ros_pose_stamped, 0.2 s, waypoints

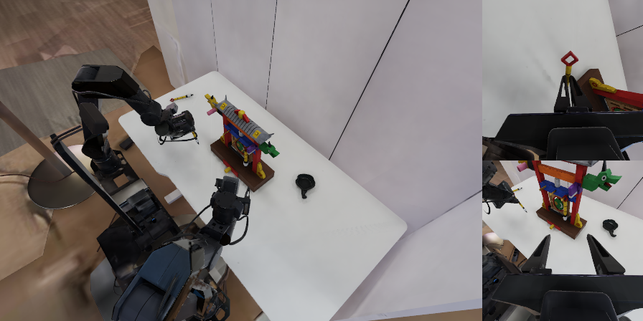R 260 -177 213, 73 56 -39, 61 -80 -1, 69. L 328 200 98, 62 23 -75, 74 -51 45, 8. Camera 30 -471 900, 37 43 -82, 76 -65 0
right_pose: {position: {x: 0.2600, y: -0.1774, z: 0.2131}, orientation: {x: -0.792, y: -0.265, z: -0.520, w: 0.179}}
right_gripper: {position: 0.0693}
left_pose: {position: {x: 0.3285, y: 0.2004, z: 0.0979}, orientation: {x: 0.796, y: 0.492, z: 0.346, w: 0.068}}
left_gripper: {position: 0.0078}

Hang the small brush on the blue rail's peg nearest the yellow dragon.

right_pose: {position: {x: 0.2609, y: -0.1794, z: 0.2148}, orientation: {x: -0.792, y: -0.265, z: -0.521, w: 0.178}}
right_gripper: {position: 0.0696}
left_pose: {position: {x: 0.3319, y: 0.1728, z: 0.1055}, orientation: {x: 0.812, y: 0.425, z: 0.394, w: 0.067}}
left_gripper: {position: 0.0000}
